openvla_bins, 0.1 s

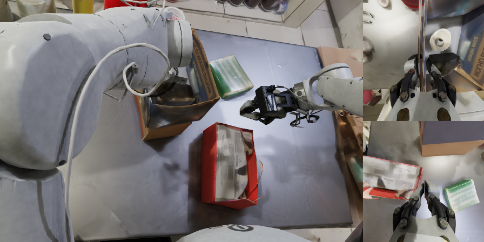R 170 -20 862, -86 25 44, -14 -95 27, 0. L -87 -112 749, -21 5 98, 98 -7 21, 11. Camera 857, 29 -33 -90

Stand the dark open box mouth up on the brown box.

128 128 128 128 128 128 0 127 129 130 128 128 128 0
